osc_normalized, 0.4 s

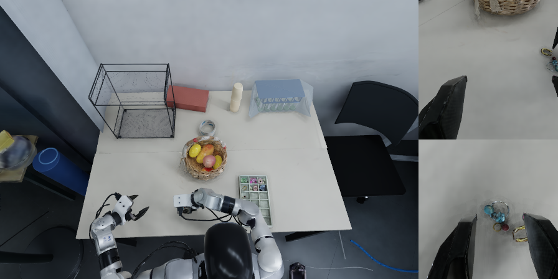R 242 147 45, -6 57 -82, 100 8 -1, 34. L 249 304 144, 61 -61 -50, -70 -71 1, 63. Camera 23 56 1056, 48 -3 -88, -4 -100 1

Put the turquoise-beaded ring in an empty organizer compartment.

[-0.004, 0.044, -0.087, 0.000, 0.000, 0.000, 0.19, 0.000, 0.000, 0.000, 0.000, 0.000, 0.000, -0.57]
